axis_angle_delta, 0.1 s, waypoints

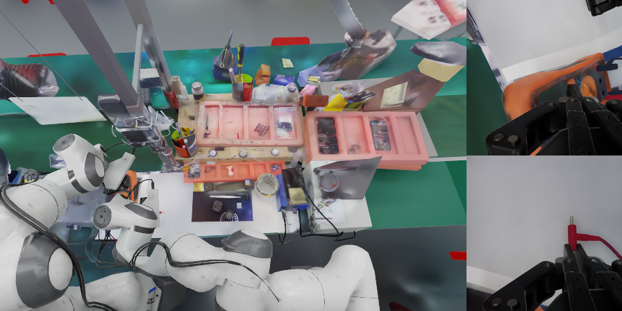R 301 312 26, 21 -14 -97, -98 -7 -20, 8. L 394 409 114, -11 -15 -98, -93 36 5, 0. Camera 75 -38 1141, 40 0 -92, -3 -100 -1

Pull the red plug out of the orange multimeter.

right position: 0.7 0.9 -0.1; rotation: 0.86 -0.25 0.45 1.0; gripper: 0.0
left position: -0.1 -0.2 -2.1; rotation: 0.34 -0.93 0.13 0.8
